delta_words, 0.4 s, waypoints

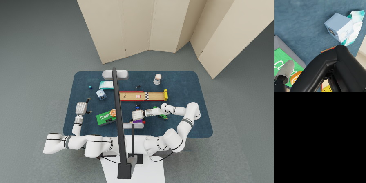R -17 1165 254, 2 91 -41, -100 0 -4, 96, tips -23 73 139, -28 161 143, -32 80 87, -42 81 67, -56 83 55. L -439 1065 365, 38 81 45, 0 -49 87, 103, tips -1 69 141, 8 164 142, 18 80 84, 35 78 77, 50 82 63. Camera 1260, -2 90 43, 100 2 0

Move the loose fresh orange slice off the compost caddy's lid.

R left 2 up 25 away 12 tipaway 1 open 7
